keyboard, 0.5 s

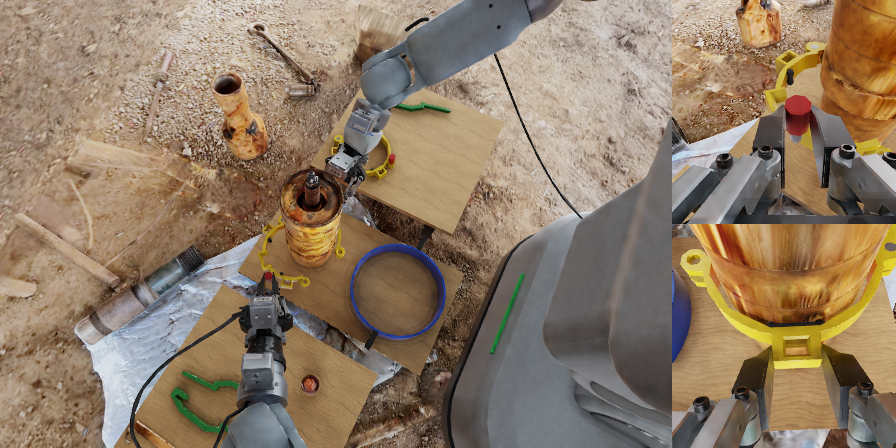R -17 777 348, -38 73 -57, -87 -8 48, 30. L -131 725 177, -9 44 90, 100 6 7, 15. Camera 917, 0 93 37, 100 0 0

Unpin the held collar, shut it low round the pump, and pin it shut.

R> f1 x30 L> d21 f26 w1 k1 e5 x15
